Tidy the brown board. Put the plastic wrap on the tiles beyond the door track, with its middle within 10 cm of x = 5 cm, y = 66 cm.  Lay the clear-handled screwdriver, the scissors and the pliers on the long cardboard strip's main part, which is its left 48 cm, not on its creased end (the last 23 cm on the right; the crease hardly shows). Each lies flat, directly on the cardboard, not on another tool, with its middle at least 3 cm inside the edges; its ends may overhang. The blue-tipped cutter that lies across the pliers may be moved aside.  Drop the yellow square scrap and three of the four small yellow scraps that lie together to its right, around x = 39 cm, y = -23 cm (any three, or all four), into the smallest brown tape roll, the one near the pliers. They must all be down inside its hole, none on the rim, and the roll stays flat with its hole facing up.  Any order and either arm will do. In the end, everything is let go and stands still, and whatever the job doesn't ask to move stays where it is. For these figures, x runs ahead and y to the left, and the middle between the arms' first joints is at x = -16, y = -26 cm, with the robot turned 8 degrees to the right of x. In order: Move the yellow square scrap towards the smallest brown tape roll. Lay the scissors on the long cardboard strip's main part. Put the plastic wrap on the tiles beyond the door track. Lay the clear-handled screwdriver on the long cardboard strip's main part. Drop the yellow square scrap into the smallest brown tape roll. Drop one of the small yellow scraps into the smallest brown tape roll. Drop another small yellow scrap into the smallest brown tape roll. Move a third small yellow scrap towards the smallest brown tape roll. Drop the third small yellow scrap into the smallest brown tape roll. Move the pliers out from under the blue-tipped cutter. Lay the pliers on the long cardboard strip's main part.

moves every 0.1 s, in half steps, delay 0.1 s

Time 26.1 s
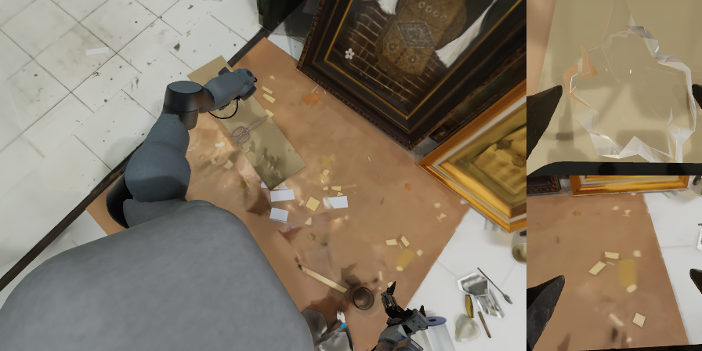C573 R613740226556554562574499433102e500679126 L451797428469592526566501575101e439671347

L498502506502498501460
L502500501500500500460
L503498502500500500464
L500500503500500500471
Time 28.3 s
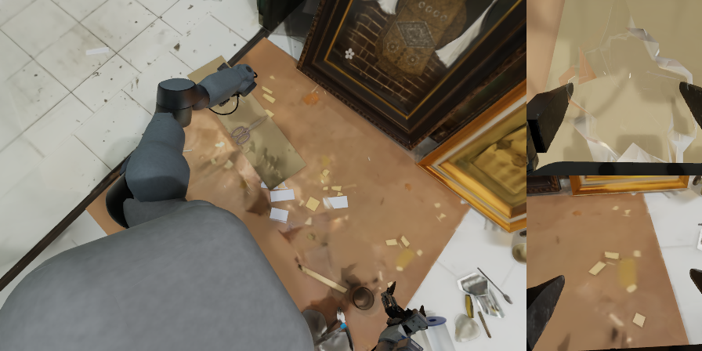C573 R613740226556554562574499433102e500679126 L450792429469591526565500576086e433668348

L432460502503508502490
L403464500503514502490
L374476499504516505490
L377486498505518506490e412458485
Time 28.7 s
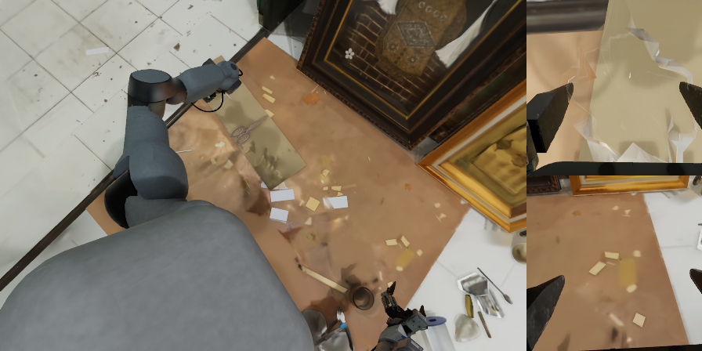C573 R613740226556554562574499433102e500679126 L434784430469590530569500572086e417660348

L373494493504518508490e423464480
L373498493504516505490
L370498498504514505490
L368502497504514505490
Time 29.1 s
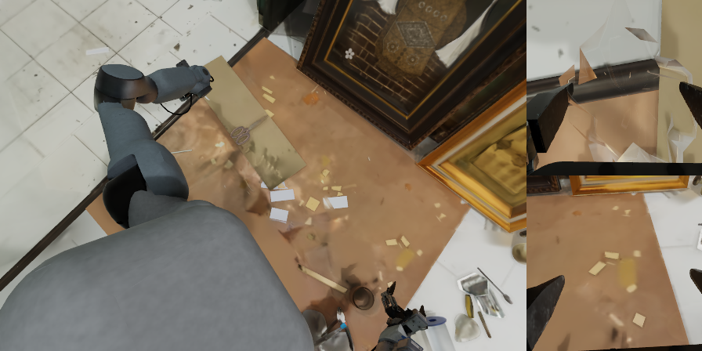C573 R613740226556554562574499433102e500679126 L409783430470588538577500563086e403652346

L367506499505514506490
L360506498505514506490e464492478
L360514498505514506490e469512472
L358520500505512506490
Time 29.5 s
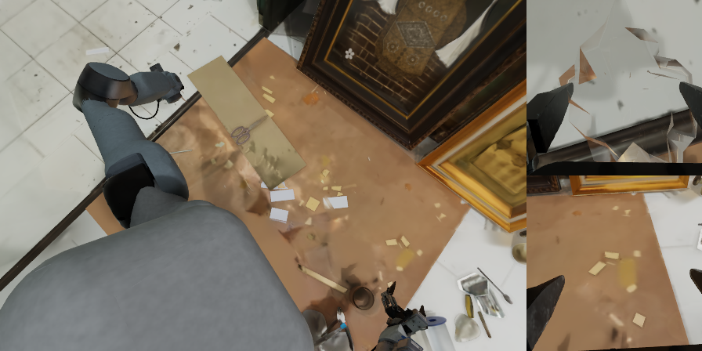C573 R613740226556554562574499433102e500679126 L384784431472585544584499554086e396649343

L380534498505510506490
L396542503505508506490
L438542504
L467530508
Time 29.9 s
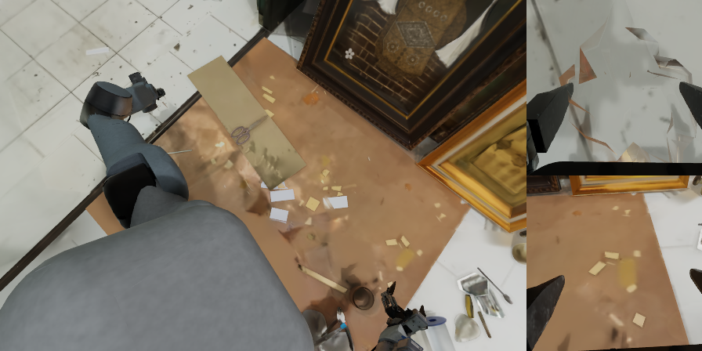C573 R613740226556554562574499433102e500679126 L363793429473584548588501547086e396659337

L490514513
L496508509
L500502507503502500517
L502500504501502498517
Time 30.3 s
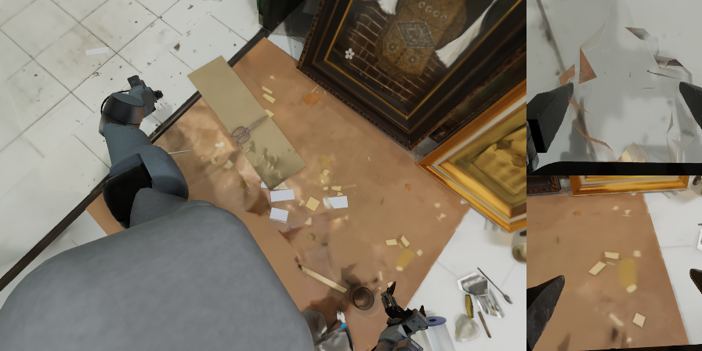C573 R613740226556554562574499433102e500679126 L360796430473583549588501547086e401667335

L500498503500500500515
L499498502500500500505
hold
hold
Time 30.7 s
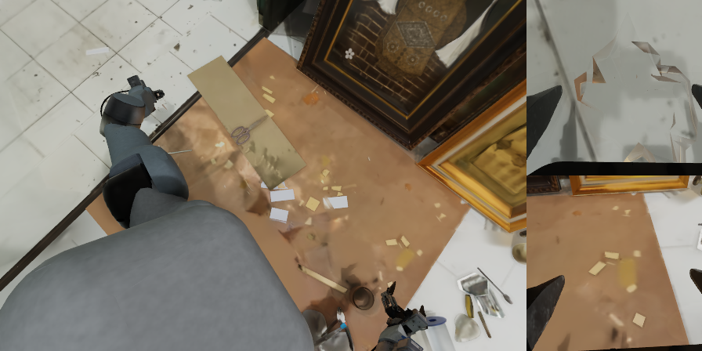C573 R613740226556554562574499433102e500679126 L360796431473583549588501547101e400665335

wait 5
L500476493
L499452484498498499500
L502428444491496496500
L507420406486494492500
L507426376480494493500
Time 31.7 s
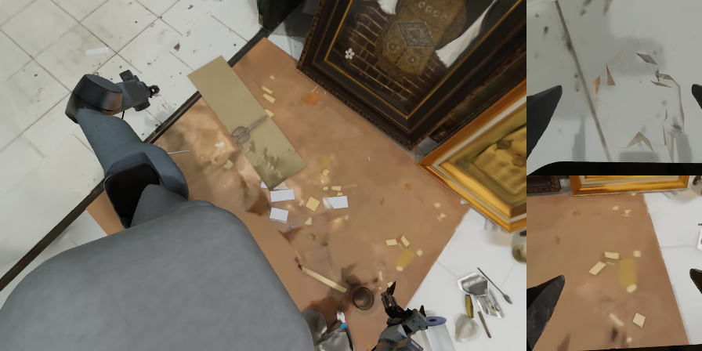C573 R613740226556554562574499433102e500679126 L359783426473584547586498551101e391648338

L507438359477492491500e482354514
L497446349476490492500e447386464
L494428346478484489500e405394407
L496402338479482485500e384386367
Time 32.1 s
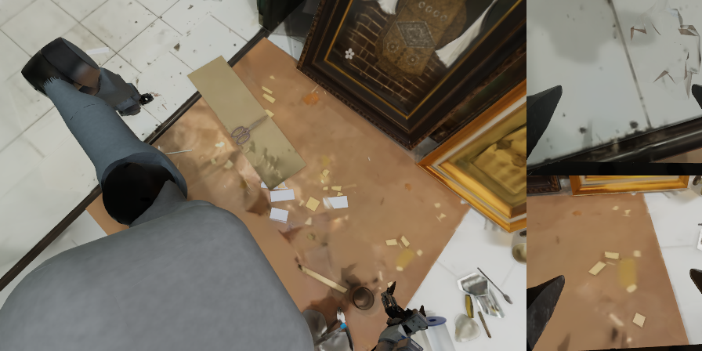C573 R613740226556554562574499433102e500679126 L359775405475590536583500556101e385624339

L494378334480480483500e380380336
L494362344483480483500e390380322
L495366359485482484500e416394324
L503408385488486486500
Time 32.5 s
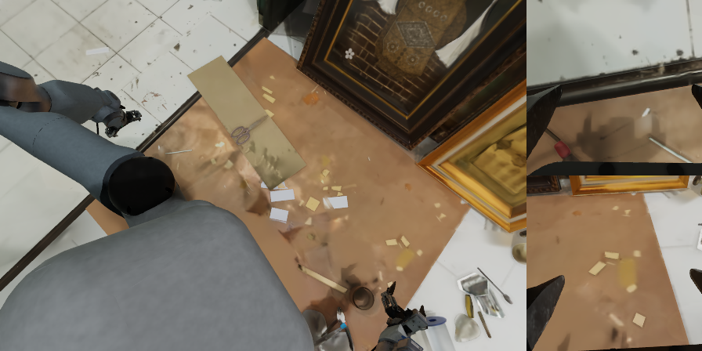C573 R613740226556554562574499433102e500679126 L356761373481596519575502566101e368610316

L516452400491490486500
L507470426492494491500e477492406
L501480448494496495500e477514411
L514492488500496493500
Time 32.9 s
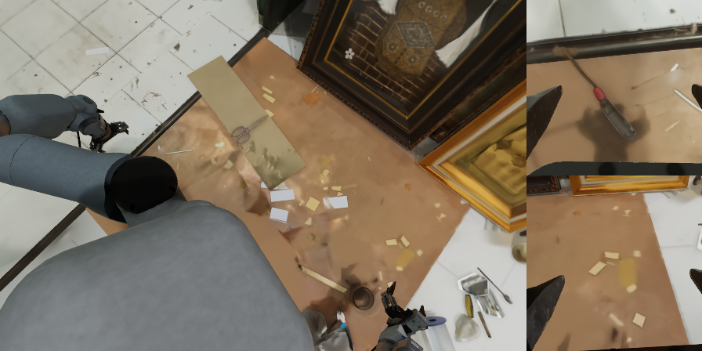C573 R613740226556554562574499433102e500679126 L356750353486599510570502571101e361601295

L510496500
L502498504
hold
hold
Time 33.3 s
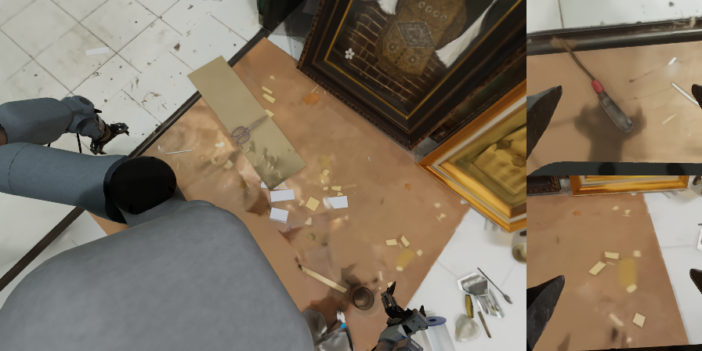C573 R613740226556554562574499433102e500679126 L357750352489599510570501572101e360603290

L507516490502490501494
L513534480502482501494
L527572453500466500481e485592449
L535596439500454500484e486630428
L553614435501448496475
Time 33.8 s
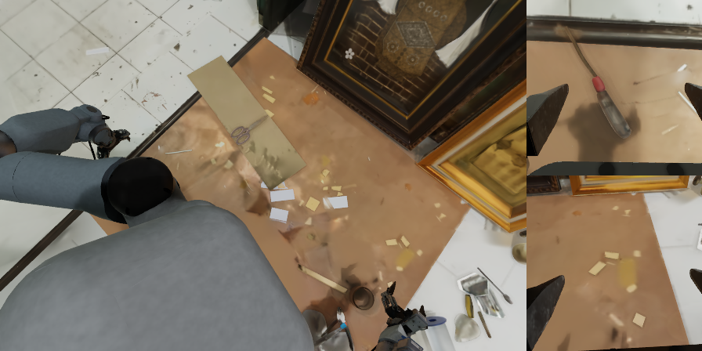C573 R613740226556554562574499433102e500679126 L358759347484598509555501583089e359613285

L550614442501450498483
L536604447500460500480e520628445
L530594453498468499488e528624439
L522570474500476497491
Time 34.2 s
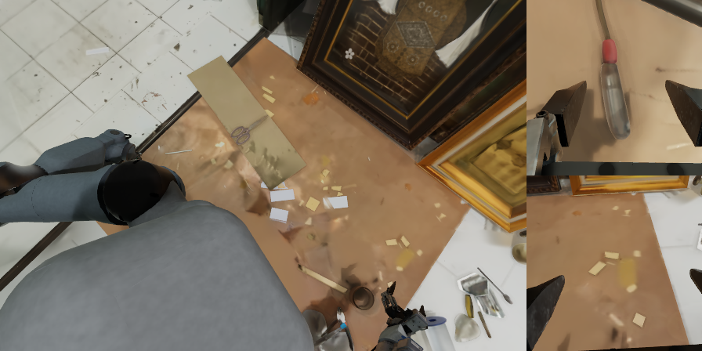C573 R613740226556554562574499433102e500679126 L366780335482598505527500596063e360637275

L512546491500488500500
L500520497
L501508496e506514489
Le504508488
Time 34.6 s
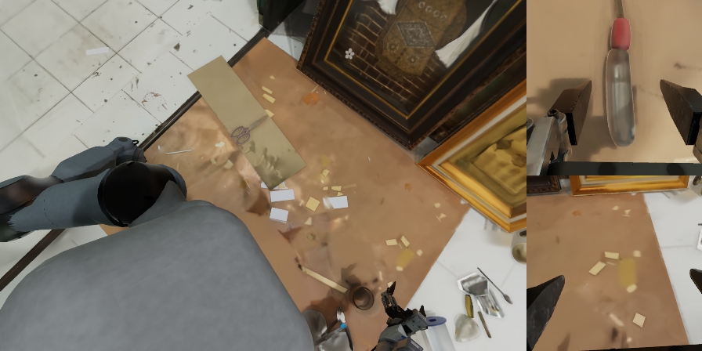C573 R613740226556554562574499433102e500679126 L368788333482598503519500598057e363647271

hold
hold
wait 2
L500516497500498500500
L501532496500494500500
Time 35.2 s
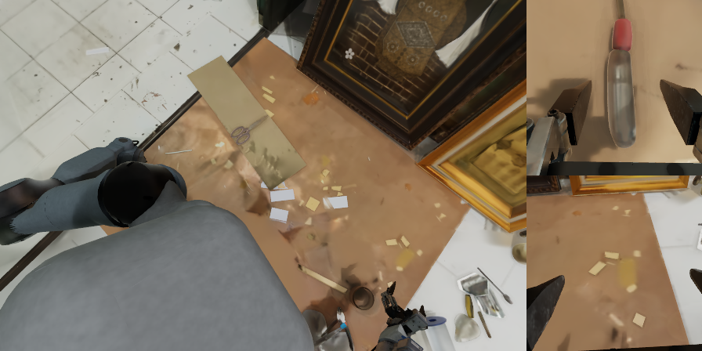C573 R613740226556554562574499433102e500679126 L368788333482598503518500598057e364649270

L502542491498494499500
L500542493500494500500e520542490
L500530497e517534487
L504520498
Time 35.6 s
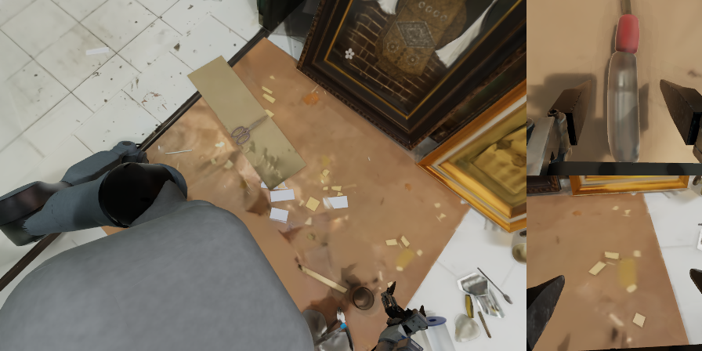C573 R613740226556554562574499433102e500679126 L368795332482598502515500599057e366655270

L502508501501500498460
L501504498500500500460
L500502497500500500460
L498502499500500500474
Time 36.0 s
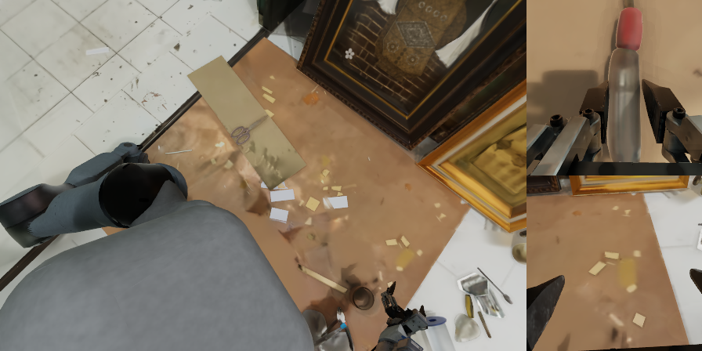C573 R613740226556554562574499433102e500679126 L368797332483598503514500599025e367657269

L498500499500500500479
L500500500500500500479
L500500500500500500479
L498490499
L498480499
L500470500
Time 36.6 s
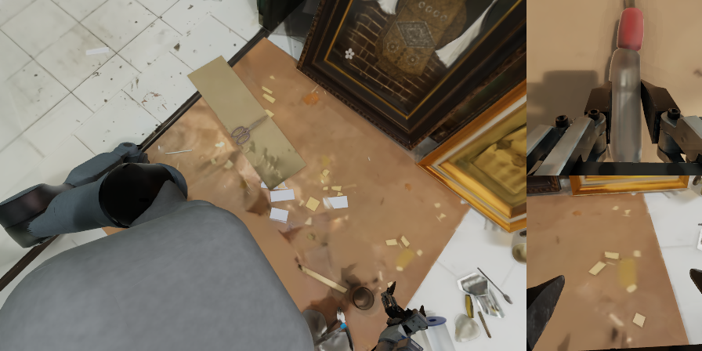C573 R613740226556554562574499433102e500679126 L368796332483598502514500599023e367656269

L502464501
L502476501
L500490503e502500491
Le503506492
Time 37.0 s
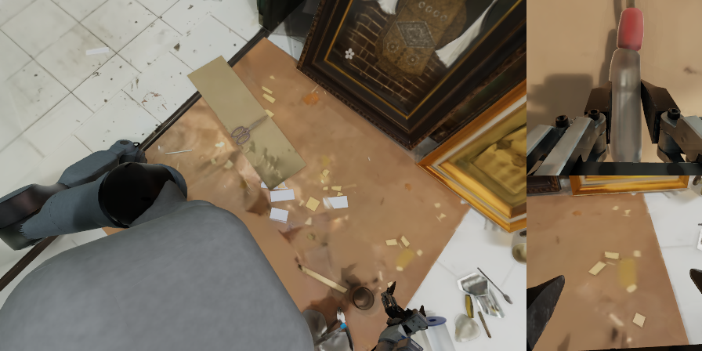C573 R613740226556554562574499433102e500679126 L368791332482598502514500599023e365653268

L503498502
L503498502
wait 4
L507478510500504500490
L513458520
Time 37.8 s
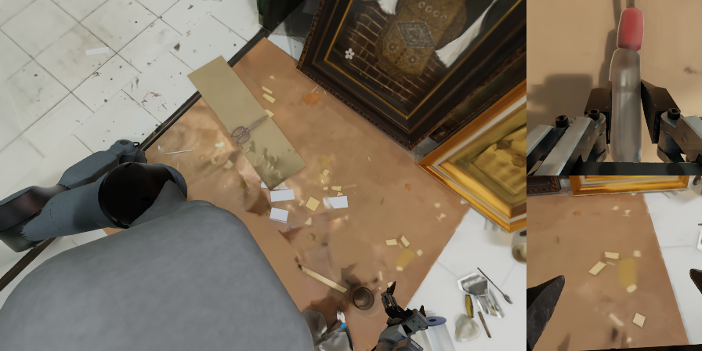C573 R613740226556554562574499433102e500679126 L368791332483598502515500599023e366653268

L538450563500516500490
L559454596500524500490
L576470619503528500490e506520579
L579484618501530498490e515532583
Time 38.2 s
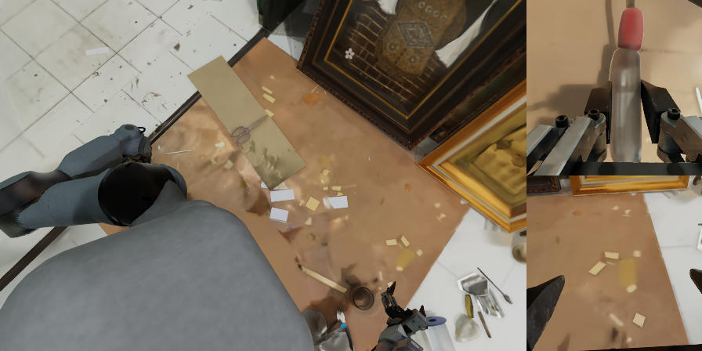C573 R613740226556554562574499433102e500679126 L376782345482598504526501596023e364651276

L580496617501528498490
L575500617501528498490
L580504611500528500490
L579502608500528500490
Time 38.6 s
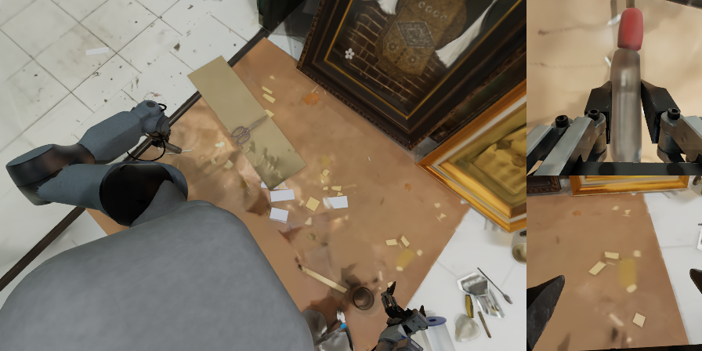C573 R613740226556554562574499433102e500679126 L392780369485599508546500589023e369657295

L587502604500530500490
L586502603500528500490e559534586
L594502599500528500490e566536579
L599502598500528500490
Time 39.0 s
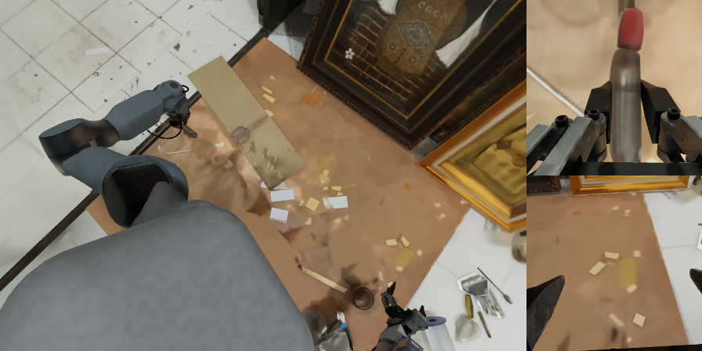C573 R613740226556554562574499433102e500679126 L410781389487599511564500577023e379662313

L605502593500528500490
L606502588500528500490
L607514584500528500490
L606522586500526500490
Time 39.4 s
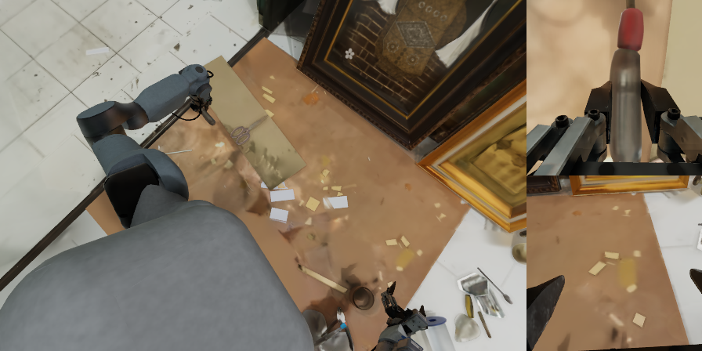C573 R613740226556554562574499433102e500679126 L431781407489599513579501561023e395668328

L590544569501520498490
L571562555501516498490
L533562527499508502490
L509548512
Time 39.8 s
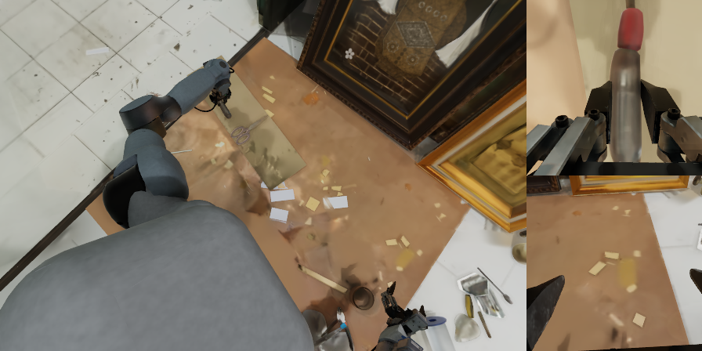C573 R613740226556554562574499433102e500679126 L448791420492598515587499549023e415675336

L494526505
L496514499
L499504502500500500518
L499502502500500500518
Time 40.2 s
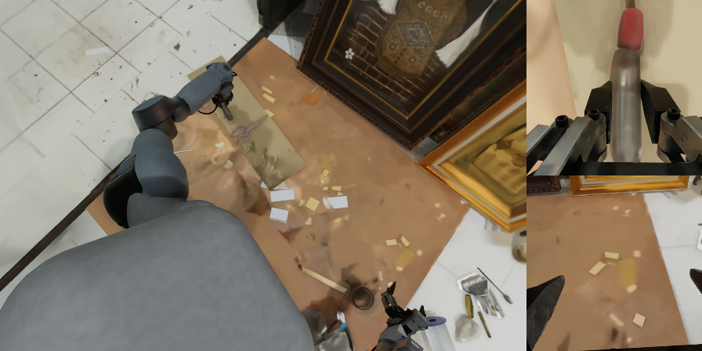C573 R613740226556554562574499433102e500679126 L448795421491598515587500549023e421677338

L500502500500500500515
L500502500500500500505
hold
hold
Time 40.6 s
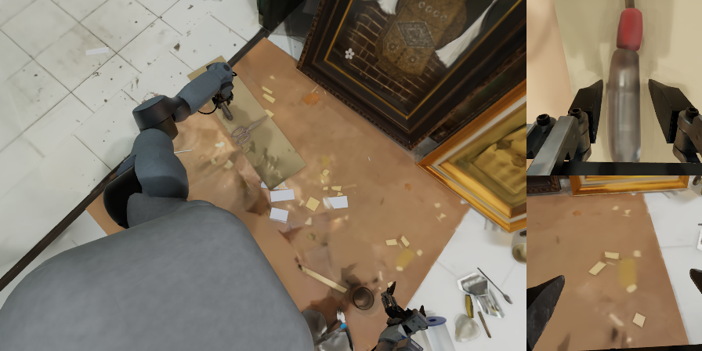C573 R613740226556554562574499433102e500679127 L448796421491598515587500549039e421676337

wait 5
R486508519499498502500 L505478496500502500500
R471516536495498504500 L509458492500506500500
R445530571491494508492 L534436471504522501500
R427536595490492510492 L558424446508538503500
R418540611490492510488 L581434423509550502500
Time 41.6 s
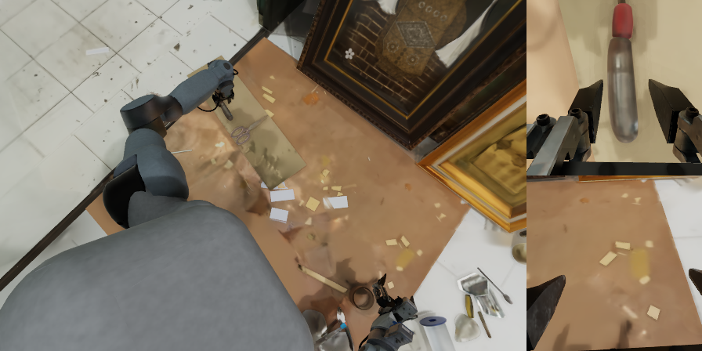C573 R606745234553560560576498435098e500682130 L452787417491598517591501540039e413674336

R418542611490492510492 L590446415509554502500
R417542613490490510489e523540549 L591458408507556500500
R419542609490490510493e527538555 L590464405508556499500
R419546607490492510490 L589470404508556499500
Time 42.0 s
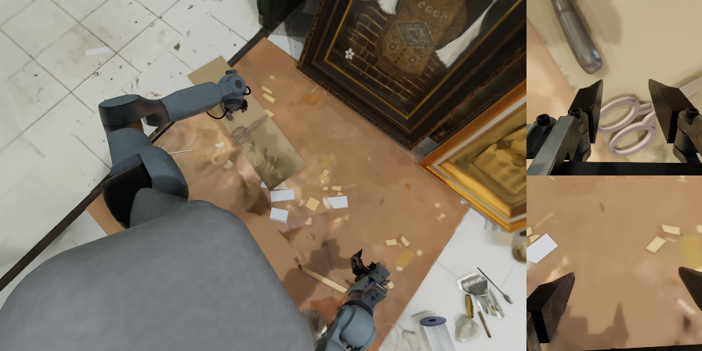C573 R590755255545569557579499439086e503690140 L469776402498597526600500505039e402668334

R419550607489492512493 L591474401508558499500
R420554605487492510490e573526556 L591478403508558496500
R423554605488492509493 L590480402508556496500
R421560601485488507490 L579484409507550498500
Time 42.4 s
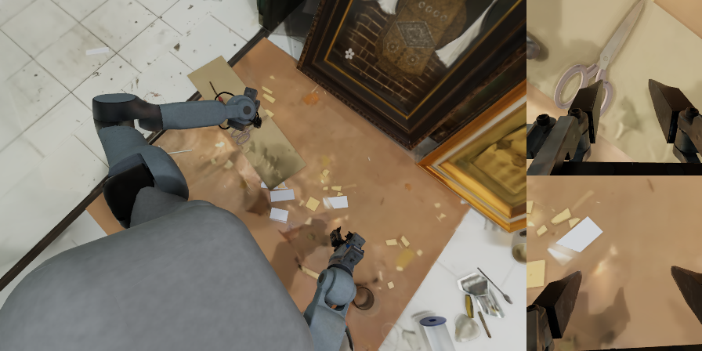C573 R574765276537576553581500442075e511697153 L487771384511594531594500465039e399665335

R421562601487490508493e583518589 L575486416505546496500e510486517
R426566597485490507490 L554488443504532495500e511482523
R428570594485490507493 L536490462501522498500
R437576578488492506493 L516494485501510498500
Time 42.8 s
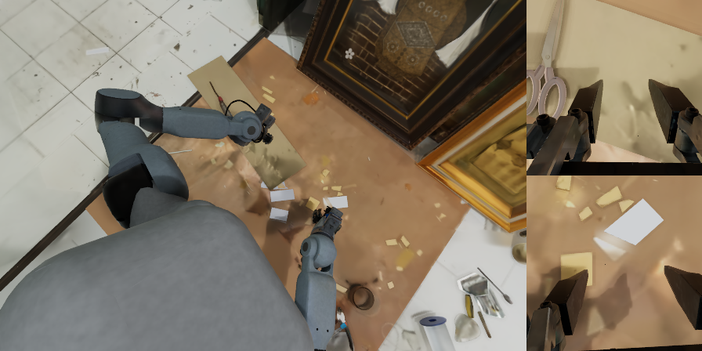C573 R558778296530583547585500447065e524701170 L499769370522593530580500440039e400663337

R453578560489494504495 L509496494
R475566531493498502500e526498556
R488548516e538492533 Le505484516
R506526499 Le505484516
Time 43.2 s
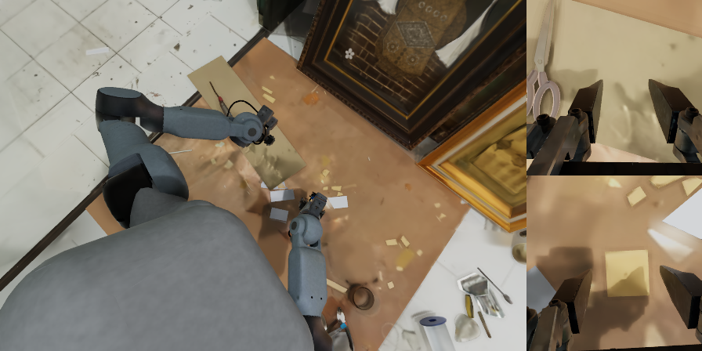C573 R549790307525586544586501449059e526703185 L501768369523593529579500438039e400662338

R502510497
hold
hold
hold
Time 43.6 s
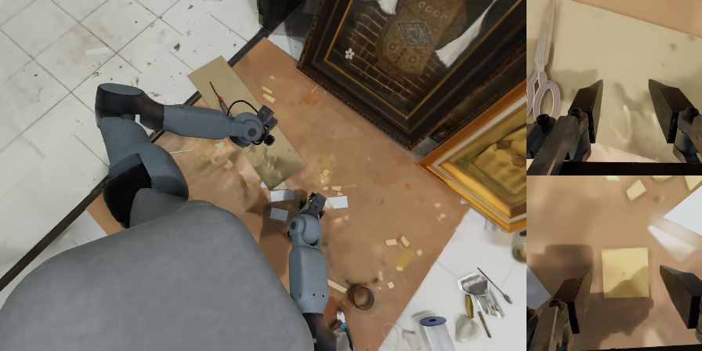C573 R549793307525586544586500450059e528702187 L501768369523593530579500438039e401661339

hold
hold
hold
hold
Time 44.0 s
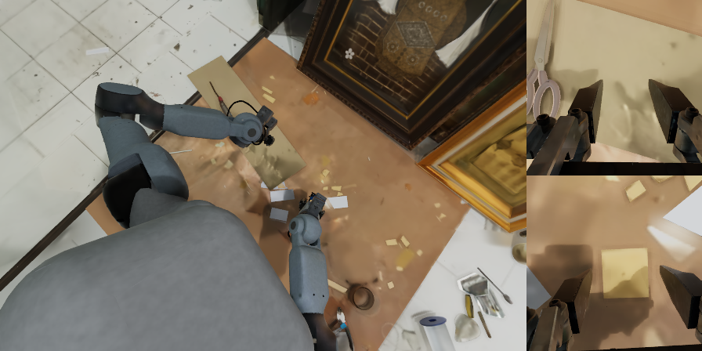C573 R549793307526586544586500450059e529702187 L500768369523593529579500438039e401660339

hold
R501512498
R501524498499498502500
R498530499e529492514
R500528503e534490518
R504520501
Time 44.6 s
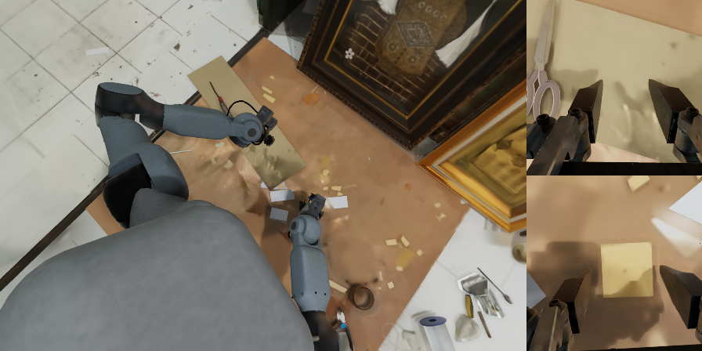C573 R549797307524587544586501450059e531701188 L500768369523593529579500438039e401660340

R502514497
R497506500500500500478
R496504499500500500478e514496505
R495504496499500502484e515494503
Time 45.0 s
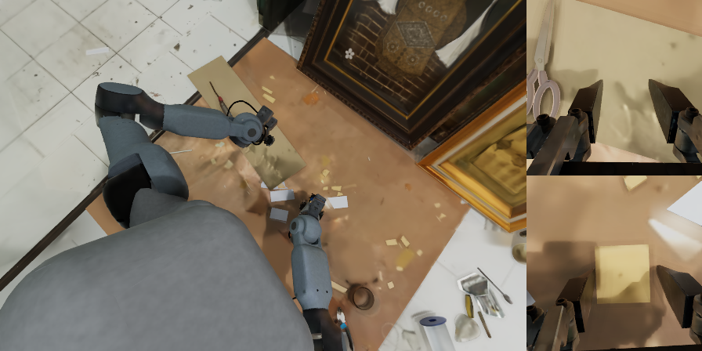C573 R550798307525586544586500450049e533701189 L500768369523593529579500438039e401660340

R496506495497498500493
R496506495497498500493
R496506495498500499493
R498494496
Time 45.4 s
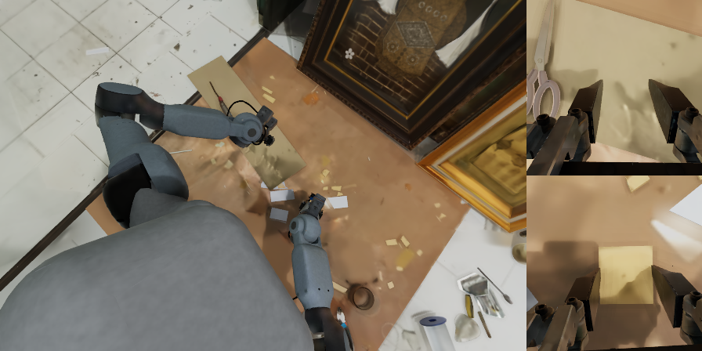C573 R550798307525586544587500450044e535700190 L500768369523593529579500438039e401660340

R498482496
R500468500
R501458508e535486496
R500468510e534486501
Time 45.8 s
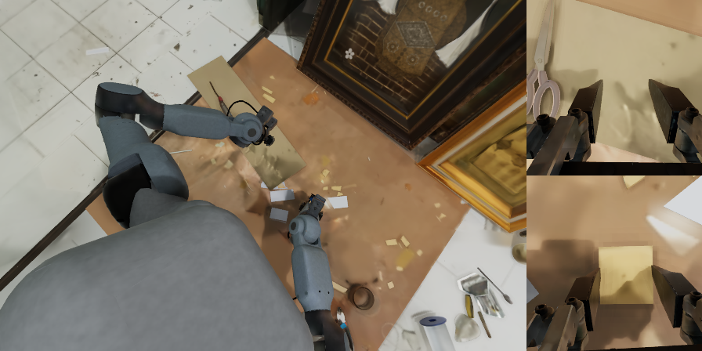C573 R549796305525587542586499449044e536700189 L500768369523593529579500438039e401660340

R504480511
R501492508
R501494506
R502494507
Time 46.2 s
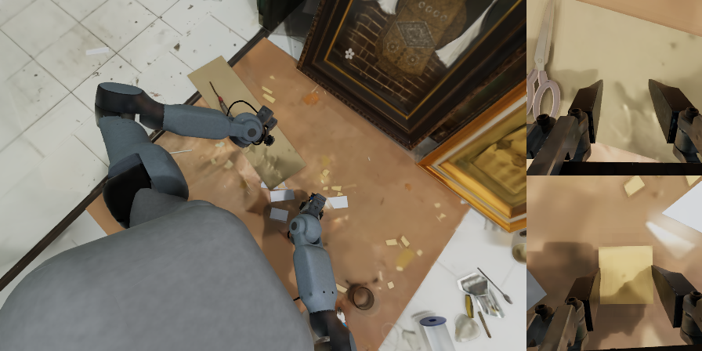C573 R550794306525587542586499450044e539698189 L500768369523593529579500438039e401660340

R501494506
R499496504
hold
hold
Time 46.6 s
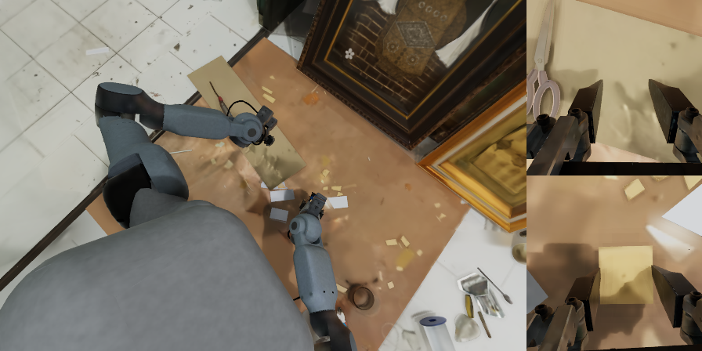C573 R550793307526587543586499450044e540698188 L500768369523593529579500438039e401660340

hold
R504476491499500502490
R510454480
R532442439494500505490e552470446
R545446402486500509490e567456426
R564456383484498505490
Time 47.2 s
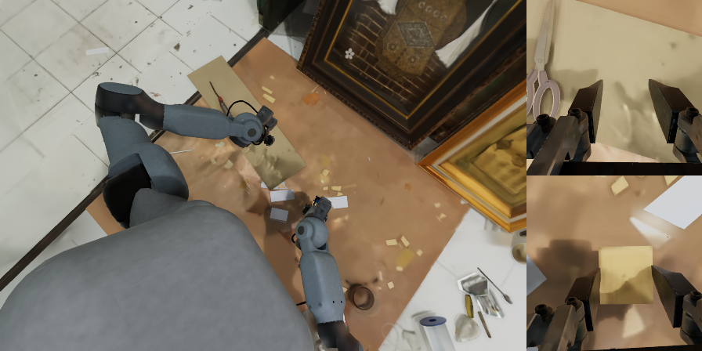C573 R553786297522590539586501450044e545695181 L500768369523593529579500438039e401660340

R560466385487498508490
R558480378484500511490
R562484376483500510490e580410435
R565488379482498507490
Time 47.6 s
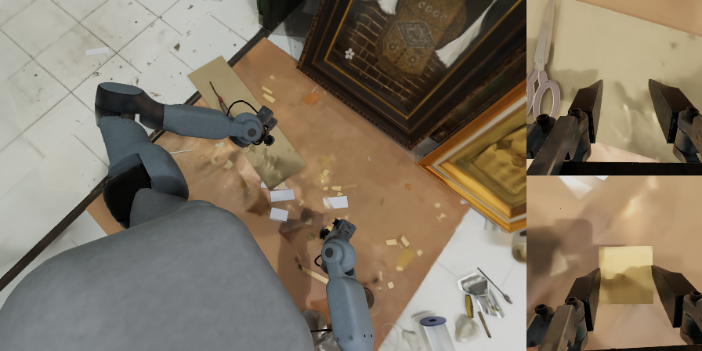C573 R564781272515595527586501449044e557683165 L500768369523593529579500438039e401660340

R563494375482498507490
R559498372484500508490
R562500369482500507490
R562502369481498509490e549396474
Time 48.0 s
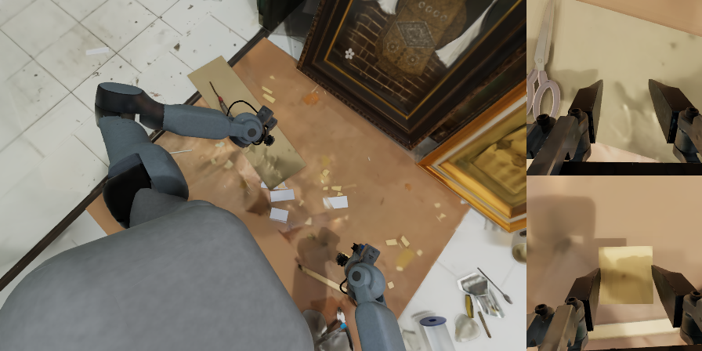C573 R576780247509598516586501450044e570664154 L500768369523593529579500438039e401660340

R565504369481498509490e545398486
R567506376482500507490
R560508385484502505490
R542510419488500503490
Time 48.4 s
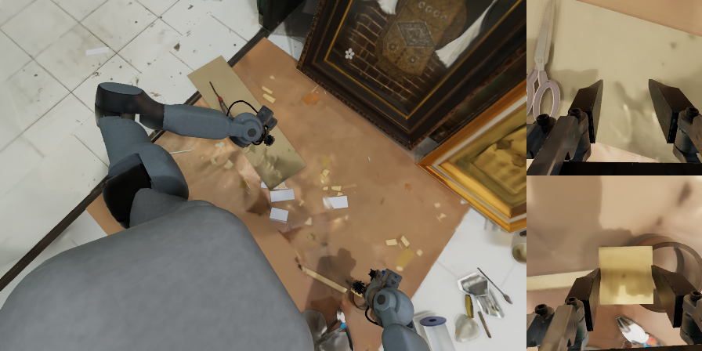C573 R586781222501600505587501450044e577646151 L500768369523593529579500438039e401660340

R530512445492500501490e516470512
R512508477e512484514
R507504490
hold
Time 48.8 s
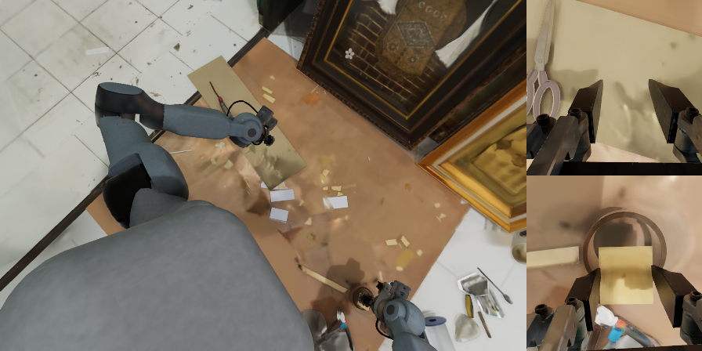C573 R591782213500600500587500450044e580641152 L500768369523593529579500438039e401660340

hold
hold
R502506501
R503512502
R502520501
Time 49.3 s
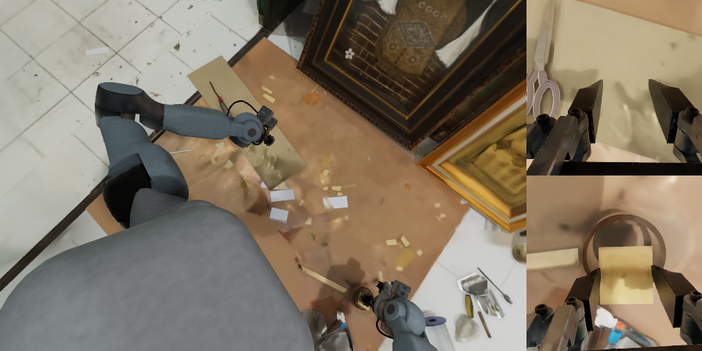C573 R592783214500600500587500450044e580641153 L500768369523593529579500438039e401660340

R500528500e517496537
R502526504e523490547
R511518506
R510508503498500499514
